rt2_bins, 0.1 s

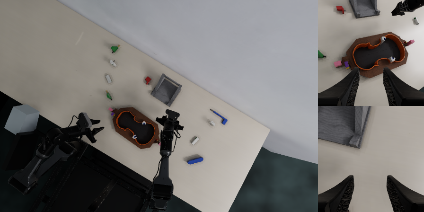R 453 -127 92, 41 8 -91, 18 -98 0, 50. L 228 186 253, 51 -46 -73, -42 -87 25, 38. Camera 399 -84 1314, 7 5 -100, 50 -86 -1

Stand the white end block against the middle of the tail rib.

0 132 121 128 128 127 124 125 128 128 128 128 128 128 158
